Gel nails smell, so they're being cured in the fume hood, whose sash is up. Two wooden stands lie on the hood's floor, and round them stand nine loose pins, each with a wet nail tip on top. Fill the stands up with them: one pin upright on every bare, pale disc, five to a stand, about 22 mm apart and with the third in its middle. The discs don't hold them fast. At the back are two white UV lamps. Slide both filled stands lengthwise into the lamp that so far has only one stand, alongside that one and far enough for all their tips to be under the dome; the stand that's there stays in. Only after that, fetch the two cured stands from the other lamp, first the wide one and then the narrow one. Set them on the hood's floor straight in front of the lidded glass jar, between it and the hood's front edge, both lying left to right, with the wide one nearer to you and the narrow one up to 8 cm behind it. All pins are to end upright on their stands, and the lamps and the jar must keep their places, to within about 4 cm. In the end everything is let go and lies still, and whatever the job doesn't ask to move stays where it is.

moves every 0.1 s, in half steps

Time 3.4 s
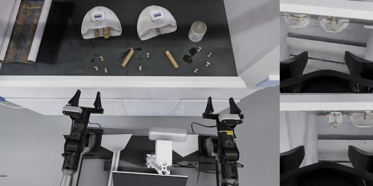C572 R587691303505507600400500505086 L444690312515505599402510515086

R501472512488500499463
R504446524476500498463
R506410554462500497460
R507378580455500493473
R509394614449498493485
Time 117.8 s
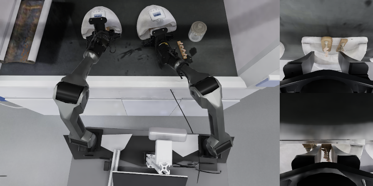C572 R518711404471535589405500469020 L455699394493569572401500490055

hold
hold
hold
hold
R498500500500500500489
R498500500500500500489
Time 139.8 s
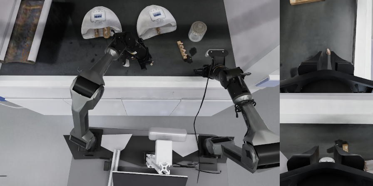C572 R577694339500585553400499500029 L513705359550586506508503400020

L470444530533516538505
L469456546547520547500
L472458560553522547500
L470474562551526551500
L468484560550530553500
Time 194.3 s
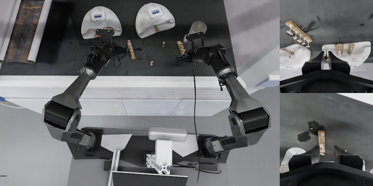C572 R558695358488587548403500474026 L467693371505574567400500508009

hold
hold
R499508512500510496500
R502518524501520490500
R495528548507536484500
R488536565513546481500
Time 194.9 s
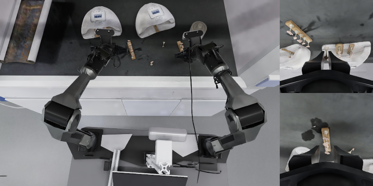C572 R558696362496586550401505485026 L467693371505574567400500508009

R471524580527548482500
R459508585539546485500
R436502586552538493500
R419502583558532498500
R407496572560520504500
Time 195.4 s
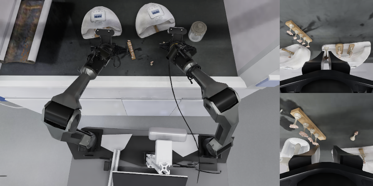C572 R545703381520568570402509520026 L467693371505574567400500508009

R402486561559512508500
R430494539544506505500
R464504524530504500500
R495512510518504493500
R514516505513506489500
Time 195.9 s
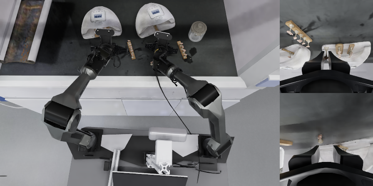C572 R530710388515554583402495521026 L467693371505574567400500508009

R522502501509506487500
R522488499509506487500
R522478499507504487500
R524480496507504486500
R524480496507506486500
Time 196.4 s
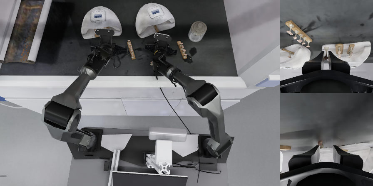C572 R529712388515553584402494521026 L467693371505574567400500508009

R526480496505506486500
R524480496505508488500
R522480497505508492500
R516480499504506494500
R508484499
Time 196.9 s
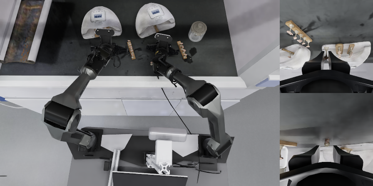C572 R532711388519551584403499523026 L467693371505574567400500508009

R502488500
R500494500
R498496500
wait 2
R498506502
R498516500
R498524500
R496532500
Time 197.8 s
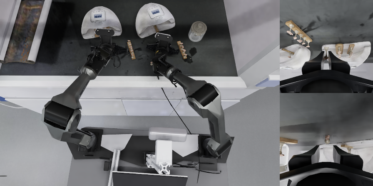C572 R532709388520549585403499524026 L467693371505574567400500508009

R498532500
R500530498
R500524498498498496488
R500522498498498498489
R500522498498498498494
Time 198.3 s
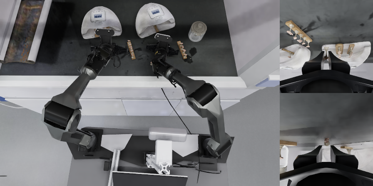C572 R532711388520549585403499524016 L467693371505574567400500508009

R500522498
R500520498
R498512500
R498506500498498500491
R498500500500498500491
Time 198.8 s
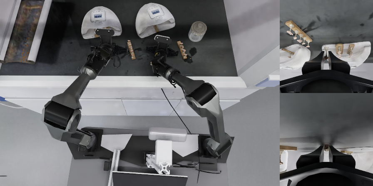C572 R532713388520550584403500523008 L467693371505574567400500508009

hold
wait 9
R500498500
R500494500
R502472498
R504450498
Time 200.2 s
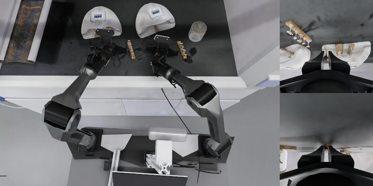C572 R532713387519550584403500522007 L467693371505574567400500508009

R520448493495512510500
R532456492489522523500
R553464486484538537500
R569468481481546545500
R569468475477550550500
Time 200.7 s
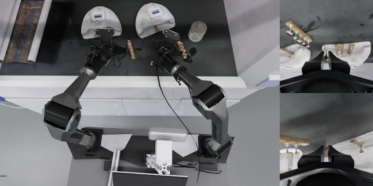C572 R537707384523560577408487538007 L467693371505574567400500508009

R560468472477550552500
R546478469477548552500
R534488468479546553500
R522496468480544555500
R512498471482544557500
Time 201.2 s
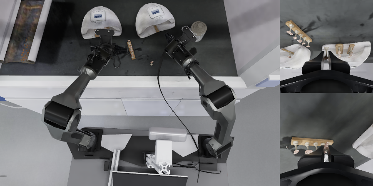C572 R549703376523581553440469574007 L467693371505574567400500508009

R502498474482544559500
R494498476482544559500
R487500479484544561500
R479502481484544563500
R471500486486544565500
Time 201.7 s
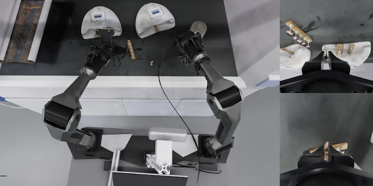C572 R549704369506593536481466592007 L467693371505574567400500508009

R465498488484542565500
R459502493484542567500
R457508493484542567500
R452514499487542569500
R449518509489544571500
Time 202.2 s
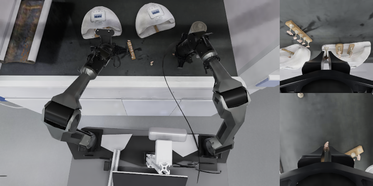C572 R544706364480595526520478596007 L467693371505574567400500508009

R447506520491544573500
R450492525491544575500
R456488529494538565500
R462488531498532556500
R472504528502522538500
